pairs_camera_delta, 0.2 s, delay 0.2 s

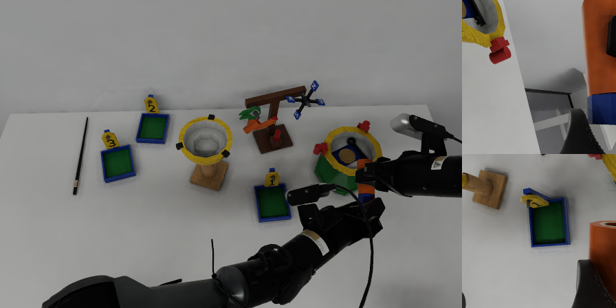R 242 41 611, -42 8 91, 90 20 40, 27. L 234 91 601, 79 -38 49, 44 -21 -87, 38. Camera 782, 0 -52 -86

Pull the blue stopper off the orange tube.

R: position x=+0 y=+0 z=+0 rotation rx=-0.1 ry=-0.1 rz=+0.1 grip=-27 | L: position x=+0 y=-4 z=+3 rotation rx=+0.0 ry=+0.0 rz=-0.5 grip=-1
